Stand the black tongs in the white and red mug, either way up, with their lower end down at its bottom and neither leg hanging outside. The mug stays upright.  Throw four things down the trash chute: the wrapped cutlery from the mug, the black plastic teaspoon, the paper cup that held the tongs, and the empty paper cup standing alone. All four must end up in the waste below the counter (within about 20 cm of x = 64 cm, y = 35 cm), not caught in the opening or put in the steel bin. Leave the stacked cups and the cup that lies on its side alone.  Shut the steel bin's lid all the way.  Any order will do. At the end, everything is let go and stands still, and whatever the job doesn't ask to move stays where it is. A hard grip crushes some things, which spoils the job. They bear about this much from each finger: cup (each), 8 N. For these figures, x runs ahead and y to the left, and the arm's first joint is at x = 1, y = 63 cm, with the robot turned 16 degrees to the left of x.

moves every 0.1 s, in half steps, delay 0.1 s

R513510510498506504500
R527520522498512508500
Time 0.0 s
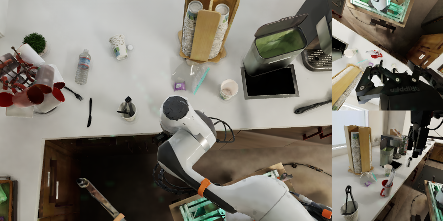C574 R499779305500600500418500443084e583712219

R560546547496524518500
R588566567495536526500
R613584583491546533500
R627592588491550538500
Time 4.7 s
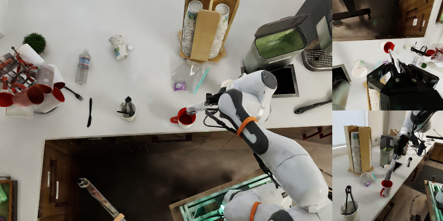C574 R539806344455589505411455500012e586710229

R671488555509488485490
R681508566510484483490
R683514572510482483490
R683514576510480483490
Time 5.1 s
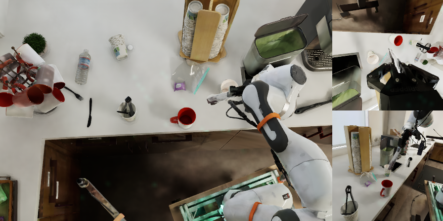C574 R567801354459590514409460492012e588710229

R681514580511480481490
R683512581511480481490
R683512581511480481490
R682516582508482482490
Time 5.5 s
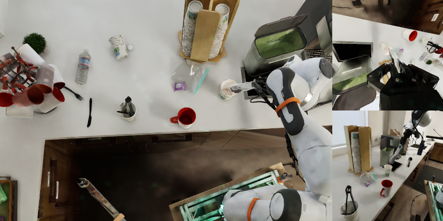C574 R590801364463591520408466482012e588709238

R679520585507482485490
R674538585505484489490
R672558586502486490490
R658588582497490492490
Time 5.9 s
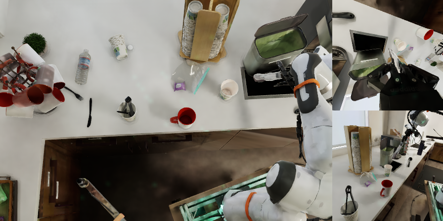C574 R617802374467591526407473474012e586711254

R646612579493492492490
R618638568491494496490
R597656558490494498490
R574666545490494498490
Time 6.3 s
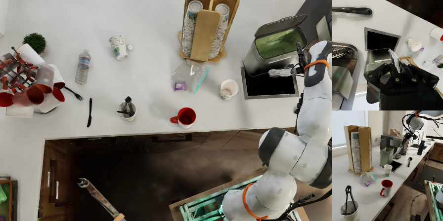C574 R638815384469591527407476472012e586718277

R556670537491494500490
R541644530496496500490
R536618528
R526574521
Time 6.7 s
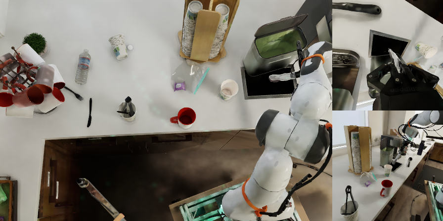C574 R645838387469592523407476472012e588728293

R517540517
R511516514
R508508512
R505508509
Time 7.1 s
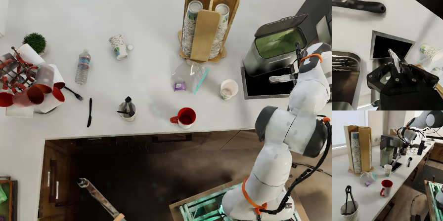C574 R647844389469592523407476471012e590733297

R505512504
R504512502
R502510501
R502506501
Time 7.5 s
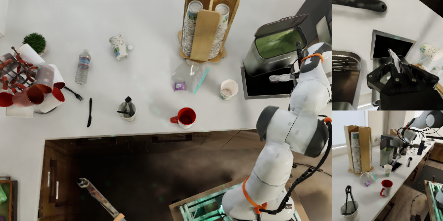C574 R648845389469592523407476471012e591733298

hold
hold
hold
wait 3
R498498499500500500532
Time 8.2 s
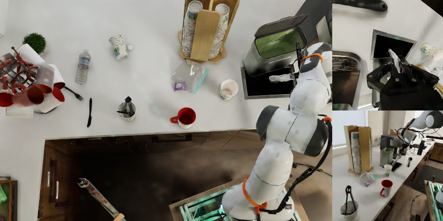C574 R648845390469592523407476471012e591734298

R498498499500500500532
R498498499500500500531
R498498499500500500522
R498498499500500500513
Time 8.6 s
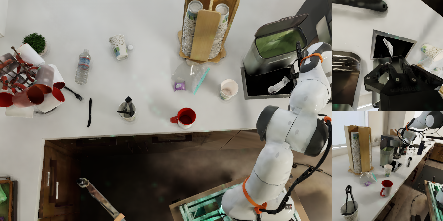C574 R648845390469592523407476471034e591734298

R498498499500500500505
hold
hold
hold
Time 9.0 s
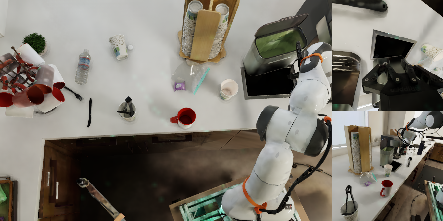C574 R648845390469592523407476471043e591734298

hold
hold
hold
hold
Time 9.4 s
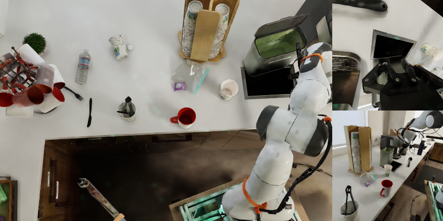C574 R648845390469592523407476471043e591734298

R474496495497500497500
R451496491494498495500
R397496481490498489500
R353494465484500482500
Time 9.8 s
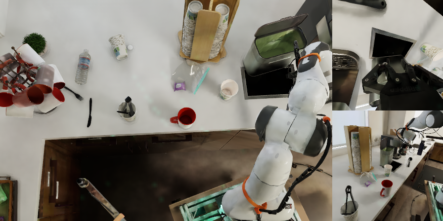C574 R644845391470593523408477470043e589732297

R316492454480500477500
R296488445480500476500
R293486437480502476500
R299486433482502476500
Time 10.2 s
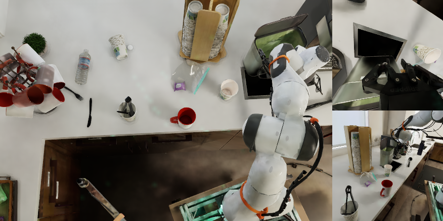C574 R618844390480597514406485469043e577725290

R308486433482502476500
R314486436482502476500
R341502444486504478500
R366518451489504482500
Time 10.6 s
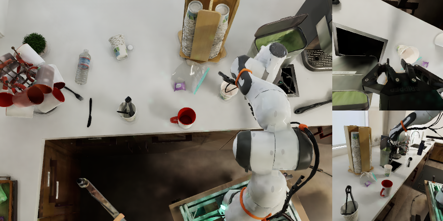C574 R586842383492600505405494468043e568719280

R422542464492504485500
R468558474494504489500
R503548484495504491500
R518534491497504492500
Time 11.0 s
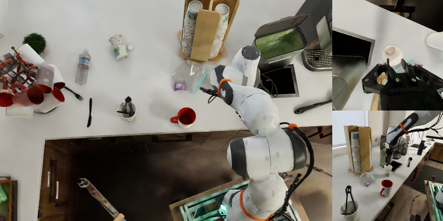C574 R570848378497600501405498468043e564718278

R515518496498504495500
R512510497500504496500
R511506496
R511506496499504497500
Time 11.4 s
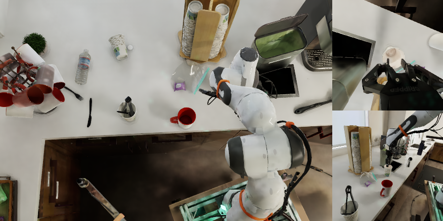C574 R571849378498600501405499468043e563719279

R509506495
R506506496
R503504499
hold
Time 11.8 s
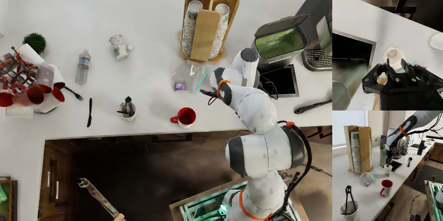C574 R572850378499600500405499470043e563719279

hold
hold
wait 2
R499504502500500500508
R499508502500500500508
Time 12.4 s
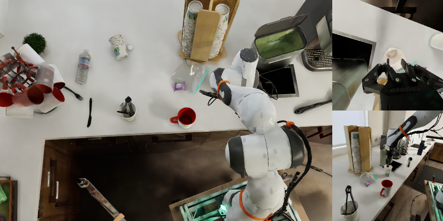C574 R572850378500600500405500470044e563719279

R499514502500500500506
R499518502
R497514501
R497516501
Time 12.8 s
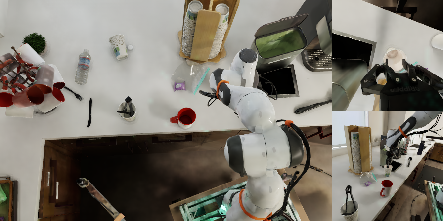C574 R572852378501600500405501470051e563720280

R495516502
R495512502
R495514502
R495516502
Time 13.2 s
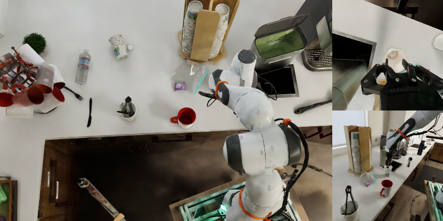C574 R572854378501600500405501469051e562720281

R495512502
R495514502
R493516501
R493514501
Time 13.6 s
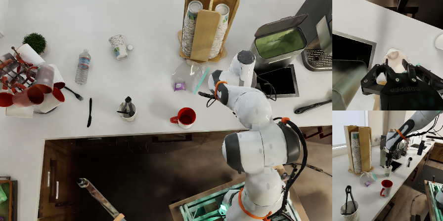C574 R572856378502600500405502470051e562721282

R493516501
R495518502
R495514502
R496516500
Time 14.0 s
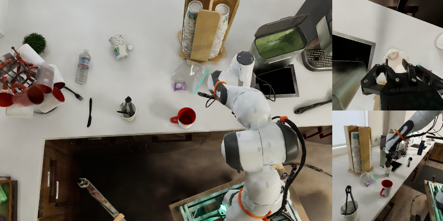C574 R572857378502600500404502471051e561722283

R497522501
R497520501
R500500500500500500500
R500500500
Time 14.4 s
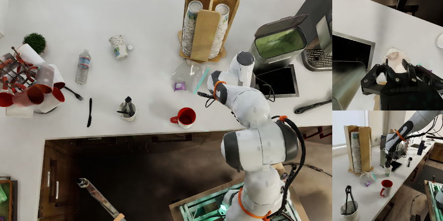C574 R572858378501600500404501471051e561722284

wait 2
R500484500
R500470500
R500454500
R496442498
R495448496
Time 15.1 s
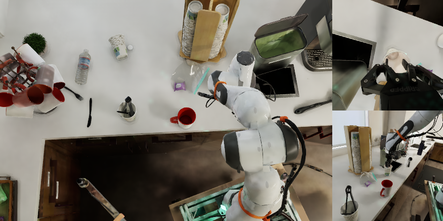C574 R573856379502600501404503471051e561721283

R493460492
R495474491
R496482489
R496486489
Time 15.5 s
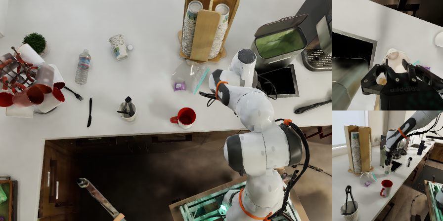C574 R572852380502600502404503471051e563720281

R496486489
R495486491
R497488497
R498492499
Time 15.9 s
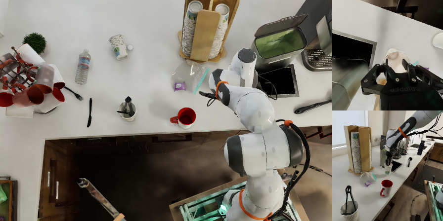C574 R572851378502600500404502471051e563719280

hold
hold
hold
hold
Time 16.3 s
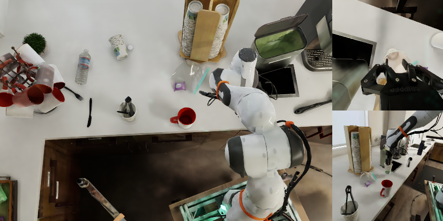C574 R572850378501600500404501471051e563719280

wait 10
R522502504
R543500507
R593496512
R637492517
R670488524
R683488528
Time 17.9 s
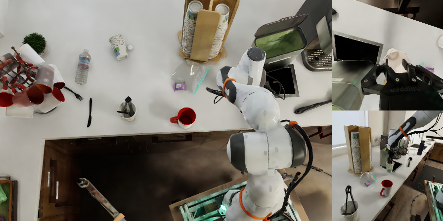C574 R585850379503600500404503473051e566720281

R680490539
R672496553500496504500
R658506569500496504500
R646516579500494504500
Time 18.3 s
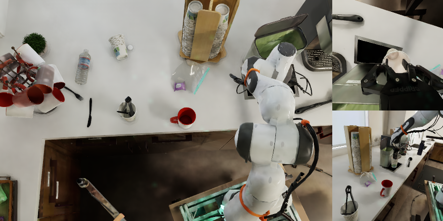C574 R614847383503600500404503473051e572723287

R604548570500494504500
R565576559500494504500
R527590541502494505500
R505590531502496505500
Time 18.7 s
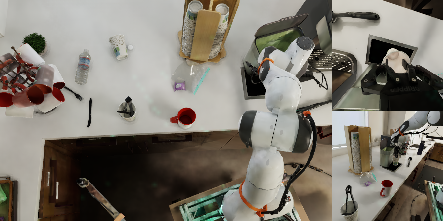C574 R631854390503600498404503473051e577732298

R501560527505496504500
R502532525506496505500
R505510522509496504500
R506498520509496504500
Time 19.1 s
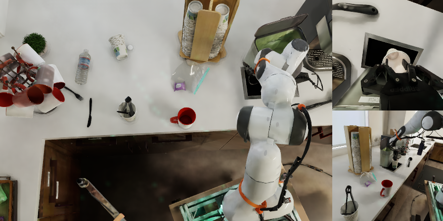C574 R631862391503600496404502472051e577737303

R505498518509498504500
R503500517508498506500
R501500512506498505500
R501502507
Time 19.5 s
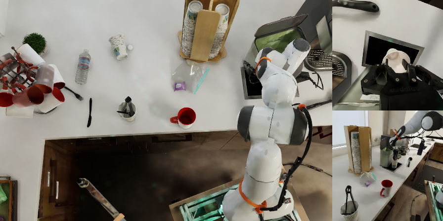C574 R631861392502600499404501472051e578737303

R500502504
hold
hold
hold
